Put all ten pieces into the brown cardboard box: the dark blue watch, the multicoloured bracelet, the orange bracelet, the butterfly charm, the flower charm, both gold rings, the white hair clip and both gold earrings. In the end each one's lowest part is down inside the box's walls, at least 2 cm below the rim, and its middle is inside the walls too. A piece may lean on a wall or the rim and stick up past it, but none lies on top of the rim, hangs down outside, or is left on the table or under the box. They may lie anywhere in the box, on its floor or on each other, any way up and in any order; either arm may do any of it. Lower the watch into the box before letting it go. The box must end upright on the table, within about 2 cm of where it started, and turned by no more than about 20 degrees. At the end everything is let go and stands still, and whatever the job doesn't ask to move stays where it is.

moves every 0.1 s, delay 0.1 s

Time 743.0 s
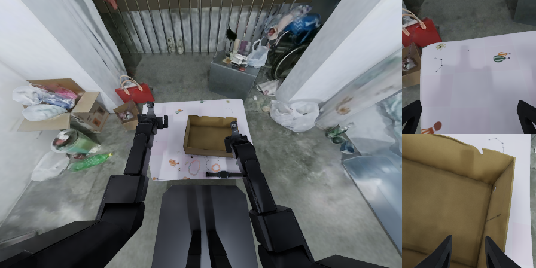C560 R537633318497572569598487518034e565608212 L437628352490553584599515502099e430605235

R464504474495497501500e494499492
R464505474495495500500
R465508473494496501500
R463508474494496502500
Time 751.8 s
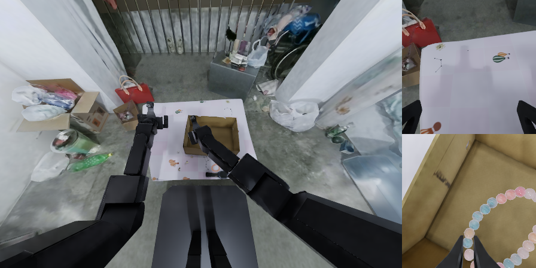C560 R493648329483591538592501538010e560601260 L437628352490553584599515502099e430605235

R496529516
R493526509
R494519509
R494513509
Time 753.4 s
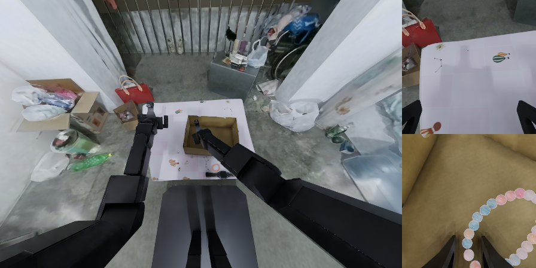C560 R497670338485592537593500537027e554597270 L437628352490553584599515502099e430605235

R487494500
R489495499
R493496500
R497497501
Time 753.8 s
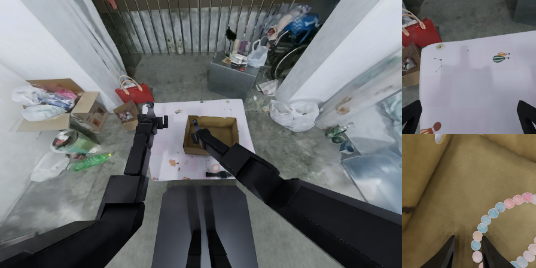C560 R494669338484591538593501538028e553596270 L437628352490553584599515502099e430605235

R498498501
R499498501
R499498501
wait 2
R504482498500494500500
R508464495500488500500
R519448493503484501500
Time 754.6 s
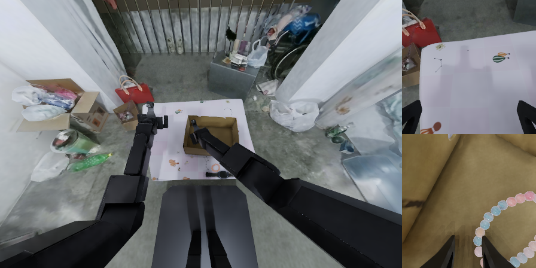C560 R492665336481592534590502544028e556596270 L437628352490553584599515502099e430605235

R530447487503483500500
R530449477503482500539
R527454467503482501539
R524468463502484502526
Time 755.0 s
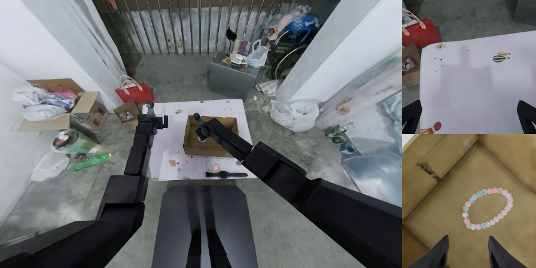C560 R501644332474592530577501564051e574595269 L437628352490553584599515502099e430605235

R524481463501487501506
R524487464500489499500
R518492474500493499500
R518495473500492500500
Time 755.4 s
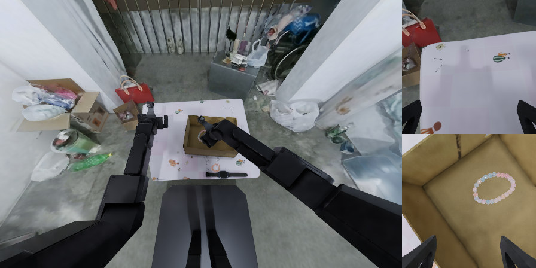C560 R508635320468591527564500577066e589592263 L437628352490553584599515502099e430605235

R521498467499490500500
R529500461499489498500
R523502471499493498500
R519504472500492499500
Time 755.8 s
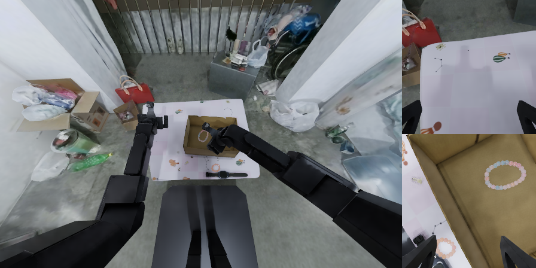C560 R514633310465591522554500584066e599590259 L437628352490553584599515502099e430605235

R519507467500488500500
R529513459498487498500
R525511471498493497500
R519513474498493499500
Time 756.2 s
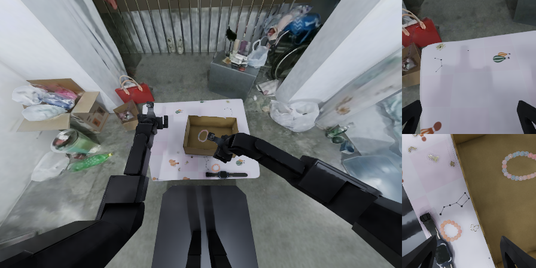C560 R520635300462591518540499591066e607586255 L437628352490553584599515502099e430605235

R517516471499490500500
R527525464499489497500
R524520473498493496500
R521521475498493497500
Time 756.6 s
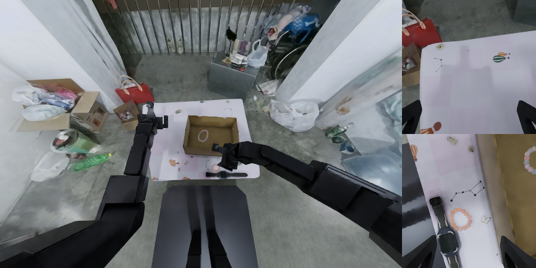C560 R524640291459590513528499596066e613583251 L437628352490553584599515502099e430605235

R520524476499491499500
R530533469498490496500
R529529476497494494500
R525529479497494495500
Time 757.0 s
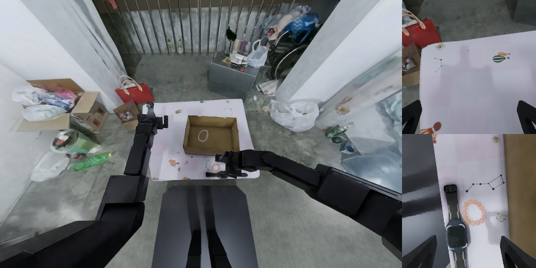C560 R527646284456589508514498599066e616581250 L437628352490553584599515502099e430605235

R520528483499493497500e504499492
R524532482498494495500e504499492
R523528484497495496500
R519522486497496497500
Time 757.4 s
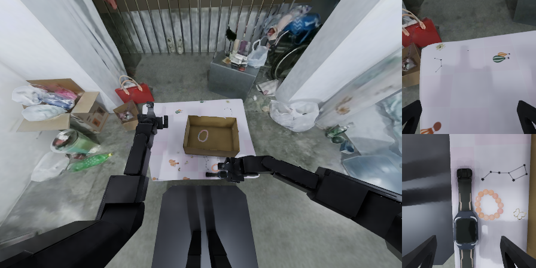C560 R530654279456590503503498600066e616581249 L437628352490553584599515502099e430605235

R516519493498499496500
R513517498499501496500
R509515499499501497500
R505513499
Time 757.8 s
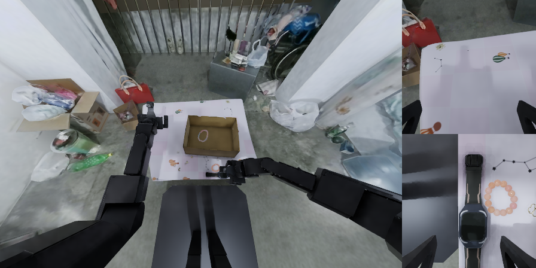C560 R533659277457590501500499600066e616581249 L437628352490553584599515502099e430605235

R501512498
R501513498
R503513499
R504510499
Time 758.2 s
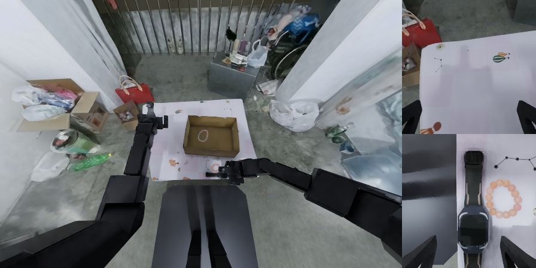C560 R532663277457590501501500600066e614582249 L437628352490553584599515502099e430605235

R505506499
R504504499
R504504499
R504504499
R504504499
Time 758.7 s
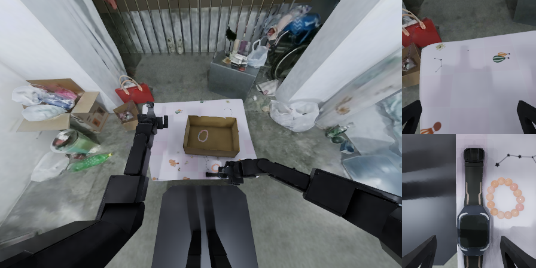C560 R532664277458591500501500600066e614583249 L437628352490553584599515502099e430605235

R503502498
R502501498
R501501498
hold
R498506501
R494511504
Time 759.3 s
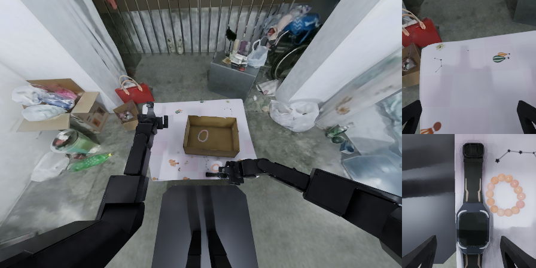C560 R533665278459591501501500600066e613583249 L437628352490553584599515502099e430605235

R494513503
R495511503
R500508504
R501505504
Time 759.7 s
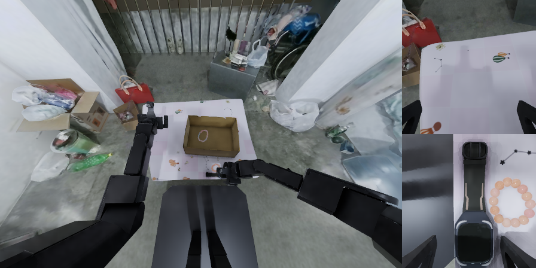C560 R531670277458591500501501600066e610585250 L437628352490553584599515502099e430605235

R500501504501500500460
R499499504501500500460
R499499503501500500460
R499499502500500500460
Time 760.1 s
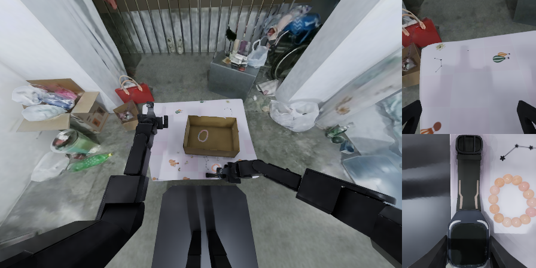C560 R531671278459591500501500600041e610586250 L437628352490553584599515502099e430605235

R499499502500499500460
R499499502500500500460
R499479503
R499459501
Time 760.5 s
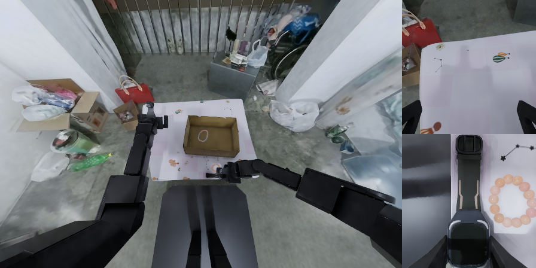C560 R531670278460592499501501600041e610585250 L437628352490553584599515502099e430605235

R499463503502499502490
R502477507504499503490
R504491505
R506494504
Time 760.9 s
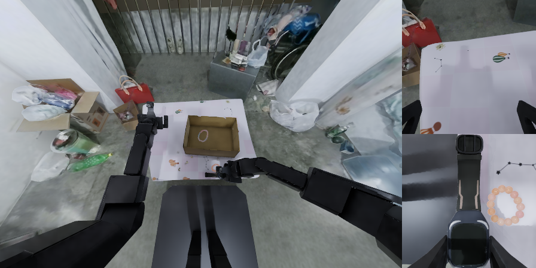C560 R530662277459591499500502600041e613584250 L437628352490553584599515502099e430605235

R506494504
R506494504
R505495504
R502496502
